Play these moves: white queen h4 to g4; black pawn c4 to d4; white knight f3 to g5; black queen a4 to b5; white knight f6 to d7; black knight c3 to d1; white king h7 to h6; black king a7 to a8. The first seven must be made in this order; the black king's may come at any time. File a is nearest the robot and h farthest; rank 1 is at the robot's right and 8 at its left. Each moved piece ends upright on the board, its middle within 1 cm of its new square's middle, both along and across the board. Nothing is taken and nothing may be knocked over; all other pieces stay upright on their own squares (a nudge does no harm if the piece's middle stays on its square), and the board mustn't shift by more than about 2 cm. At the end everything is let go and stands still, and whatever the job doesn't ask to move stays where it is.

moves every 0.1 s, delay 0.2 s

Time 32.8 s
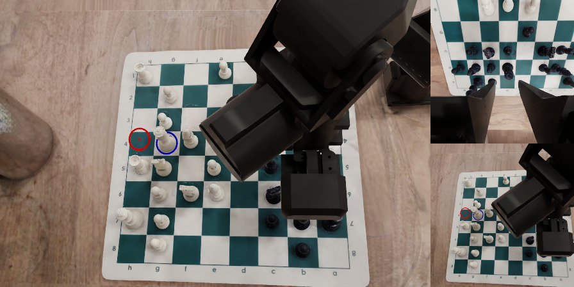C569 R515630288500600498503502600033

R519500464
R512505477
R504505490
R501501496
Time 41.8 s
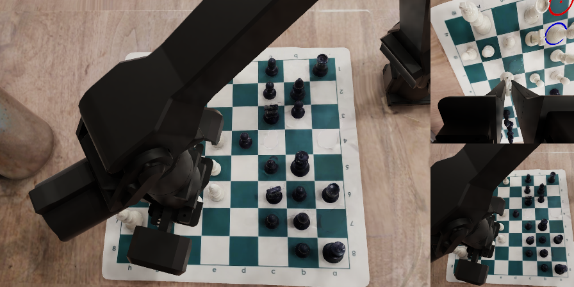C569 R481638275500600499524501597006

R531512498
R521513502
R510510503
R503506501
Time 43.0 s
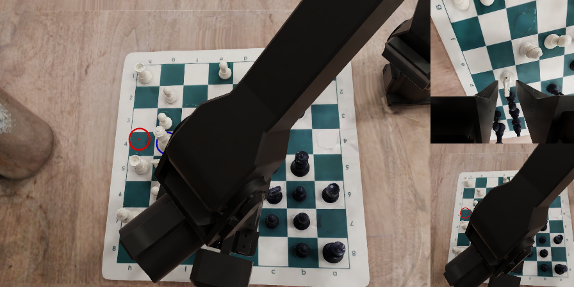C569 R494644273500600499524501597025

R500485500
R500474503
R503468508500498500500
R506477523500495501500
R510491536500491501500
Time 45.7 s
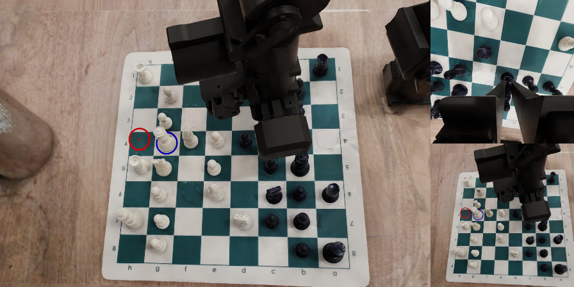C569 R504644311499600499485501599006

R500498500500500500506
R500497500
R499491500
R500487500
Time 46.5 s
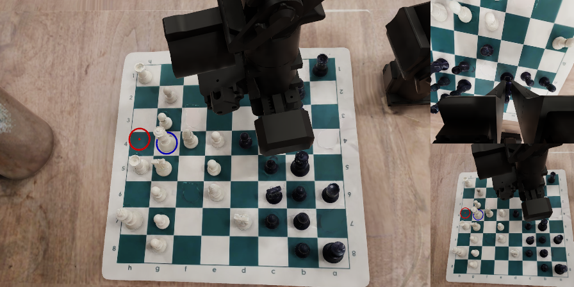C569 R505639311500600499485501599006

hold
hold
R494500503
R486500506
R477499516
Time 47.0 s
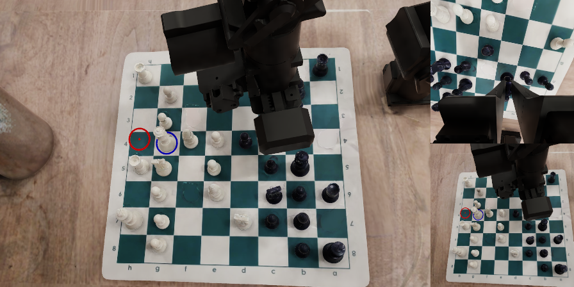C569 R504639312500600499485501599006

R472499525
R480503535
R490508540501500501500
R499511532
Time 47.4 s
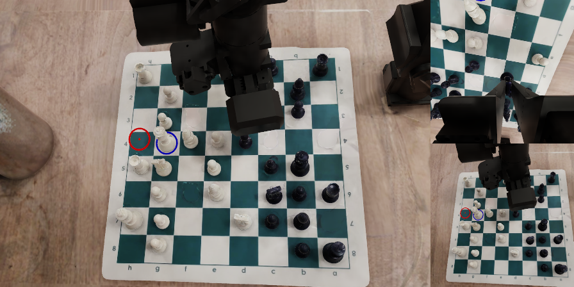C569 R496639319500600499485501599006

R503513522
R503510510
R501507503
R500503499500499500519
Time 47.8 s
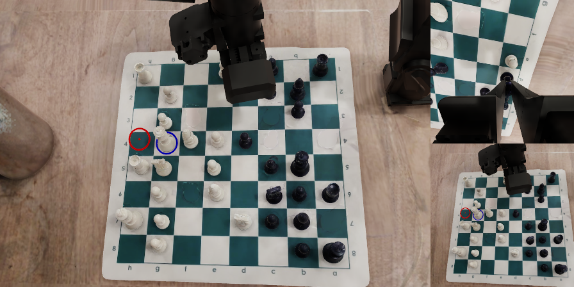C569 R495643331499600500485500599006

R501501499500500499519
R501500500500500499511
hold
hold
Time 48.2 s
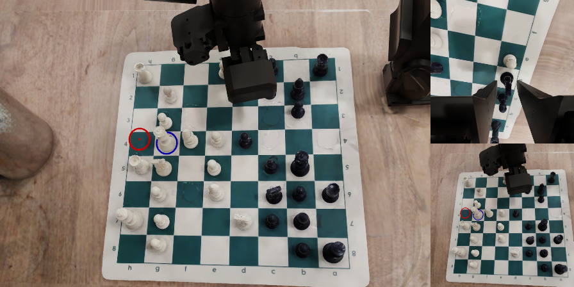C569 R495644330499600500485500599026

hold
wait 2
R500492500
R500485500
R498474496
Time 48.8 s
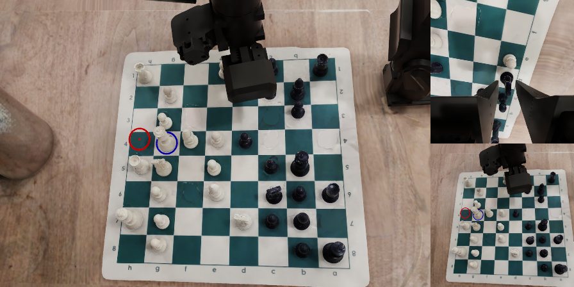C569 R495643331499600500485500599024

R495467493
R485475479500502500500
R477486467499504500500
R467493453499505500500
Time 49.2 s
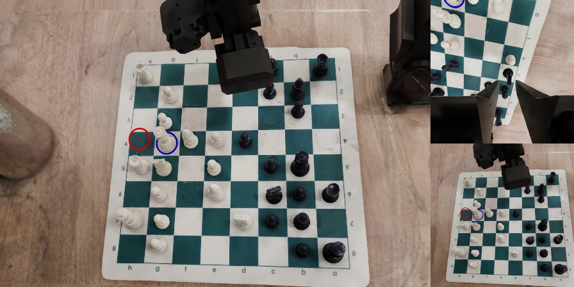C569 R493632327500600500485500599024

R462494446499505500500
R460495442500505500507
R460494444500506500507
R460495443499506500506
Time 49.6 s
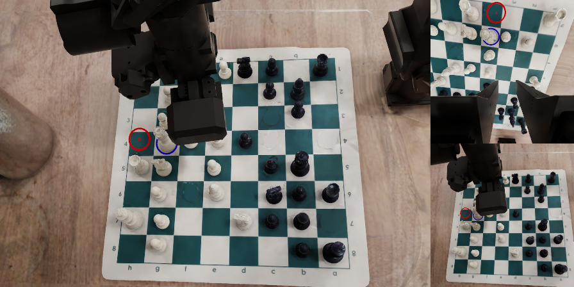C569 R478630306500600499492501600027

R460495443499506499500
R463495447500505500500
R465496452500505500500
R477502467500503499500
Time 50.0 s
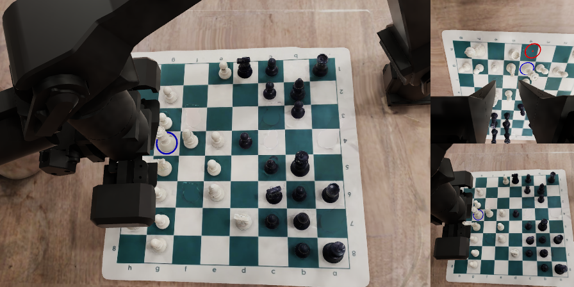C569 R462628284500600499500501600032

R485506479
R494505492
R498502497
hold
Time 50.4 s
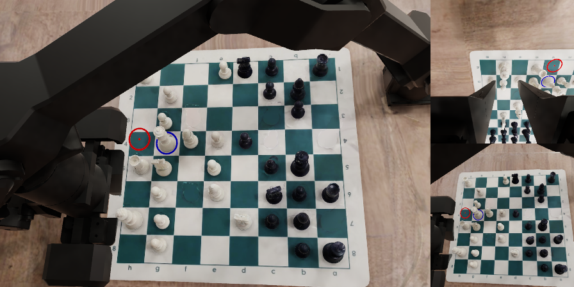C569 R455630275500600500503500600032

hold
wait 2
R500506500500501500500
R500513501
R500523501
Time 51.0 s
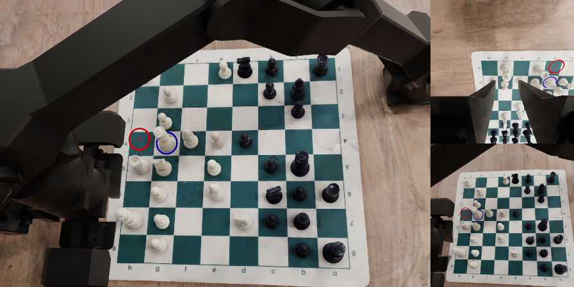C569 R455630274501600500503500600032

R500530501
R500526501
R500517500
R499507500500500500478
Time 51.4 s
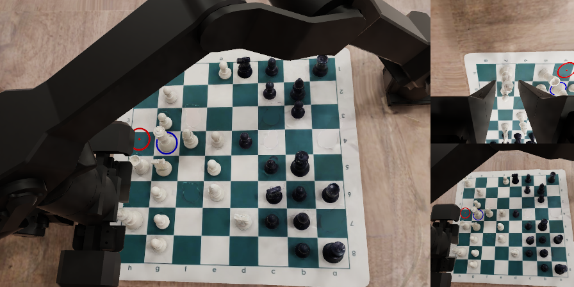C569 R455640274501600500504500600032

R500502500500500500478
R500500500500500500490
hold
hold
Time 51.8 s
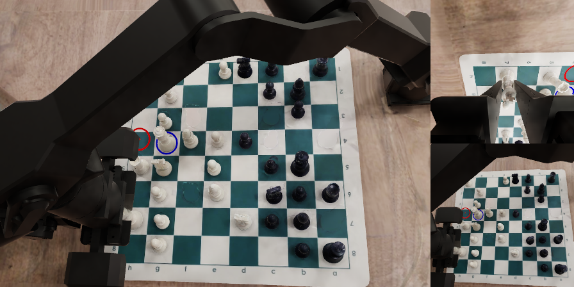C569 R455642274501600500503500600014

hold
R500498500500500500506
R500496500
R500491500
R500487500
R500487500
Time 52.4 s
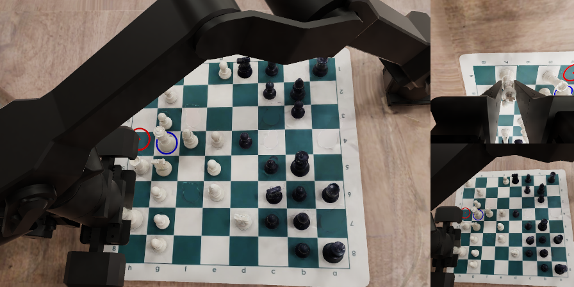C569 R455641274501600500504500600015

R501491500
R499495500
hold
hold
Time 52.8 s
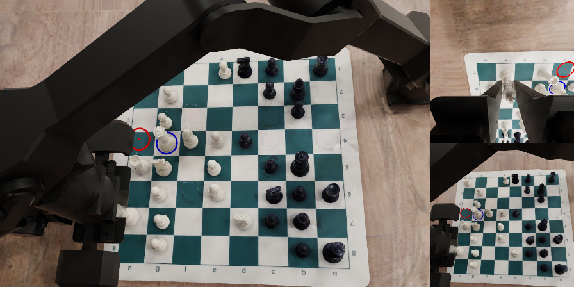C569 R455637274501600500504500600015

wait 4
R501502506
R501504511
R502510520
R502515525
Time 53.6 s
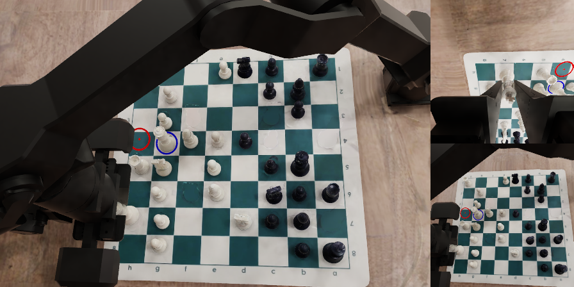C569 R455637276501600500504500600015

R502513518
R501507508
R499502501499500501519
R500500501500500501519
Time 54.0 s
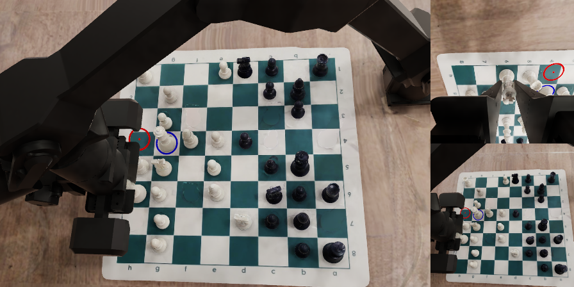C569 R456642284501600500504500600015

R500500500500500500511
hold
hold
hold
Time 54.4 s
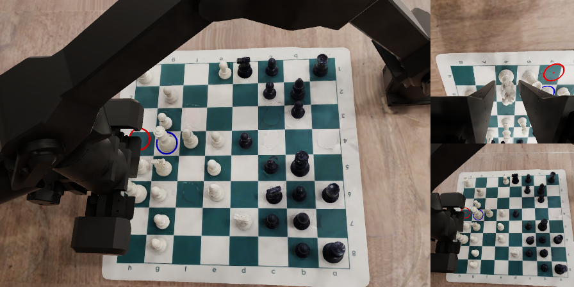C569 R456642284501600500504500600033

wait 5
R501493499
R500486499
R500474502500500502500
R501467504500500503500
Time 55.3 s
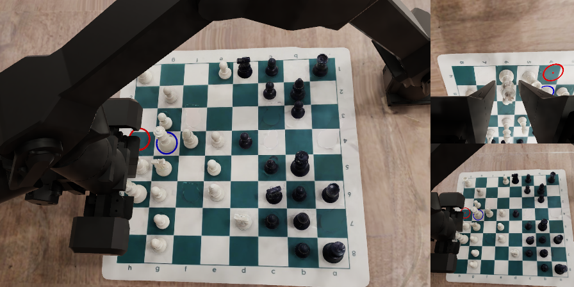C569 R456641284500600499504500600033

R502462513500500508508
R504463520500500512508
R506458529501500518515
R508451533501500521509
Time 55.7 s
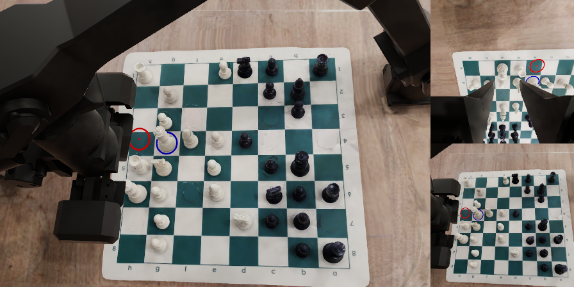C569 R457625288490600499504501600042

R508447535501501523516
R508448536501501523509
R507447536501500523517
R508447536502499523509
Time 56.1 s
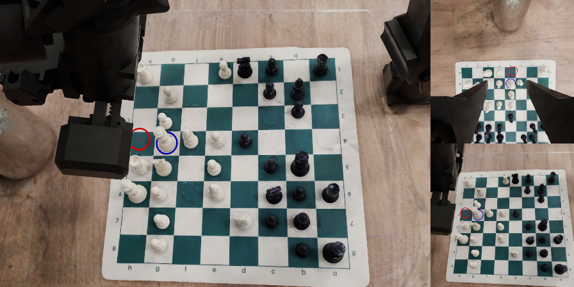C569 R459605302460592500504501600064

R508450534502500521515
R507453531501500520507
R506461526500500517509
R505469520501500514500
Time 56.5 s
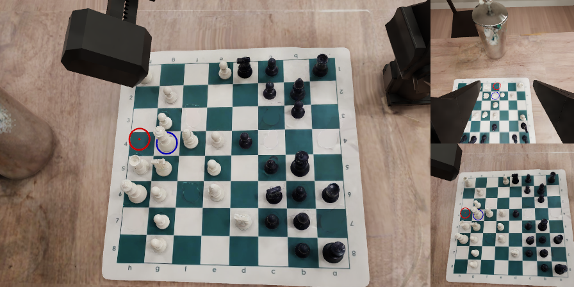C569 R462584315435576502504501600083

R503480513501500509500
R502488508500500505500
R501495503
R500498501
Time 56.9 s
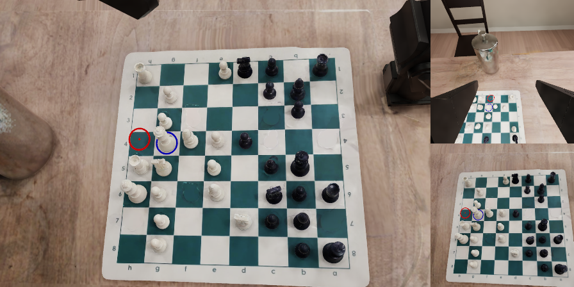C569 R463575322424565502504501600084

hold
hold
hold
hold
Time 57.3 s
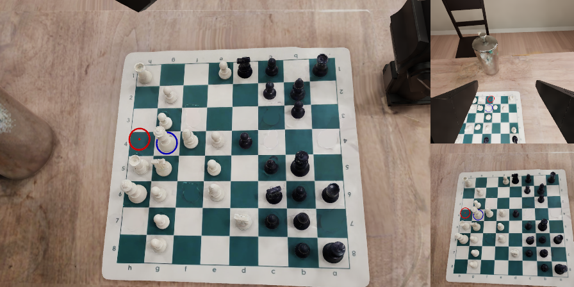C569 R463574322424565502503501600084

hold
hold
hold
hold
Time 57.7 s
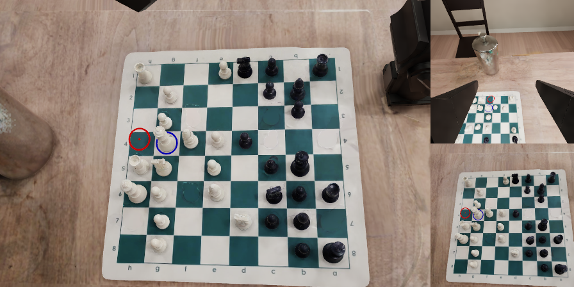C569 R463574322424565502503501600084

hold
hold
hold
hold
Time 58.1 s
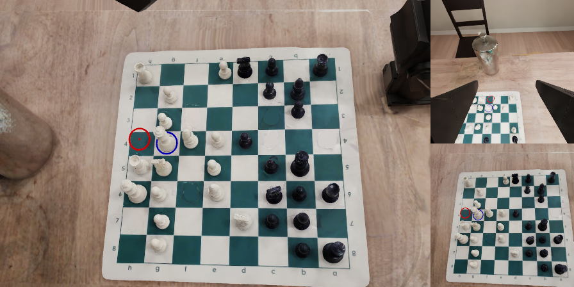C569 R463574322424565502503501600084

hold
hold
hold
hold
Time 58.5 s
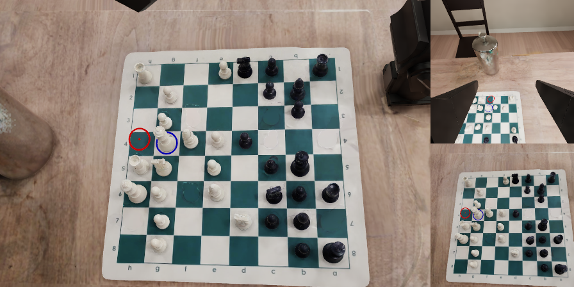C569 R463574322424565502503501600084

done
